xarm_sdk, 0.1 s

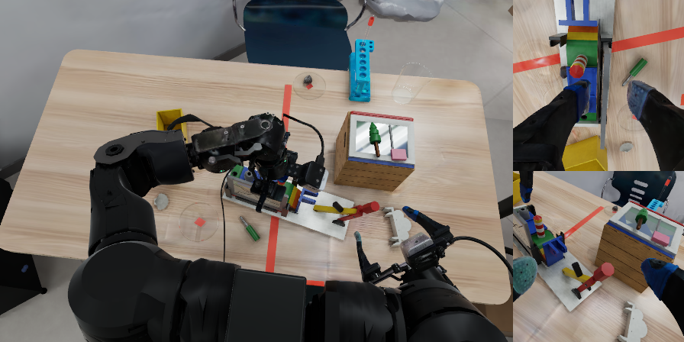R 191 -182 211, 83 49 -26, 54 -83 15, 93. L 252 12 165, -4 -17 -98, -98 22 1, 34. Camera -6 22 863, 38 5 -92, 13 -99 0
right.set_servo_cartesian([191.5, -182.1, 211.1, 149.4, -72.3, 62.3])
right.set_gripper_position(850)
left.set_servo_cartesian([251.9, 12.3, 164.8, 179.6, -10.0, -102.5])
left.set_gripper_position(307)

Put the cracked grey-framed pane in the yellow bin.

left.set_servo_cartesian([251.7, 9.8, 165.1, 179.4, -9.7, -103.2])
left.set_gripper_position(308)
